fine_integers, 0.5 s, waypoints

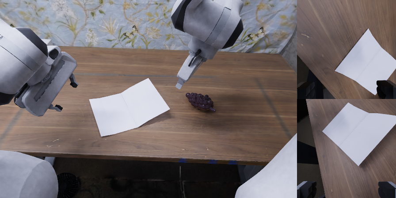R 467 -121 193, -15 38 -91, 88 -37 -30, 78. L 388 253 181, 18 -44 -88, 85 -37 37, 78. Camera -150 -2 641, 76 0 -65, 1 -100 2
46717,-12083,19266,-23049,-14574,-1141,7800,38823,25254,18064,22607,13742,-1019,7753

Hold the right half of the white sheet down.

54715,-5527,12162,-16719,-19066,-3570,7800,42952,25864,10514,16770,17968,-3779,7755
